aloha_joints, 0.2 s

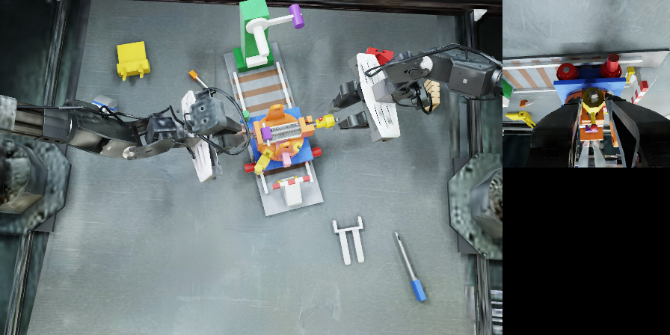R joints -36 -8 40 36 42 105, 128 -132 105, -13 49 -86, -96 -26 0, 21. L joints 7 0 46 -27 -22 19, 86 23 114, 25 -85 -47, 96 29 -2, 0. Camera -184 7 948, 25 1 -97, 5 -100 1
[0.123, 0.004, 0.804, -0.463, -0.382, 0.337, 0.00, -0.632, -0.132, 0.697, 0.633, 0.735, 1.839, 0.33]

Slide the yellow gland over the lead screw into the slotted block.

[0.123, 0.004, 0.804, -0.463, -0.382, 0.337, 0.00, -0.613, -0.120, 0.678, 0.619, 0.737, 1.866, 0.01]
